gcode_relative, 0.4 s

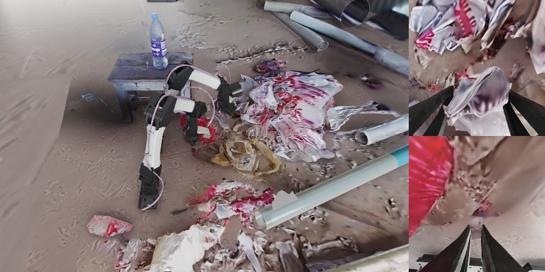R 193 114 50, -3 -1 -100, 12 -99 0, 15. L 388 343 68, 10 33 -94, 82 -56 -10, 75. Camera 214 -970 1075, 3 74 -67, 100 -5 -1

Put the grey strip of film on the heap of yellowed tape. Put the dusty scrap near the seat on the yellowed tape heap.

T1 G91 G1 X-0.2 Y-0.4 Z-1.9 A-0.1 B0.0 C0.0 S0.0
T2 G91 G1 X0.0 Y-0.3 Z14.0 A0.0 B0.0 C0.0 S53.5
